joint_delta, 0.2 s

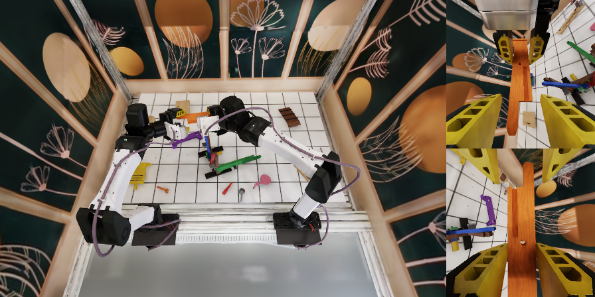R joints 49 94 89 -23 2 -68, 344 58 305, 62 62 -48, 57 7 82, 38. L joints -6 65 60 -21 45 78, 316 152 317, 55 -77 -31, -57 -8 -82, 54. Camera -182 3 951, 51 1 -86, -1 -100 -1

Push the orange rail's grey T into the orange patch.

R500502499498499502462 L469525493557464474499
